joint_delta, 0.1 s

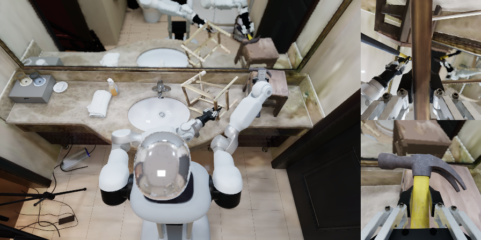R joints -9 84 65 71 -66 -42 -48, 756 -535 304, 81 -28 -52, -18 -95 25, 27. L joints 8 -77 57 -88 112 6 29, 559 -272 230, 69 -71 -14, 66 70 -28, 21. Camera -160 -36 1294, 50 1 -86, 2 -100 1

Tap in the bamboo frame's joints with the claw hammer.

R591511578416417501494473 L496502461476460498498479
